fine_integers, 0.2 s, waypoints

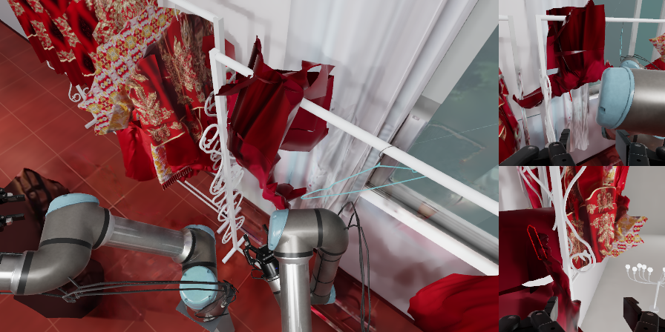R 263 191 1283, 51 78 36, -85 52 8, 74. L -91 705 1598, 70 -60 -38, -65 -76 0, 54. Camera -127 -2 2360, 48 26 -83, 48 -88 0
26279,19084,128308,-5516,11237,9428,7402,-9147,70498,159814,21801,-8048,14683,5389

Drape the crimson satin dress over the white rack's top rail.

25716,17925,126708,-5519,11265,9438,7446,-9143,70492,159827,21786,-8044,14695,5433
